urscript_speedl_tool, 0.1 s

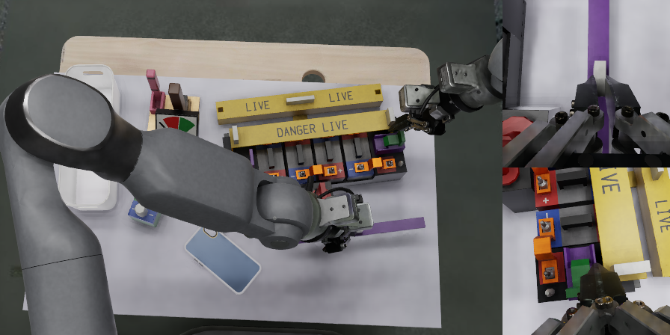R 262 1116 376, -47 88 -6, -12 0 99, 0. L 188 1149 193, 50 86 7, 13 0 -99, 9. Camera 1230, 0 97 26, 100 0 0

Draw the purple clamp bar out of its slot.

speedl(in_tool([0.000, 0.000, 0.000, 0.00, 0.00, 0.00]), a=5) # right
rq_move(255) # right
speedl(in_tool([-0.029, 0.011, 0.080, 0.04, -0.01, 0.07]), a=5) # left
rq_move(255) # left
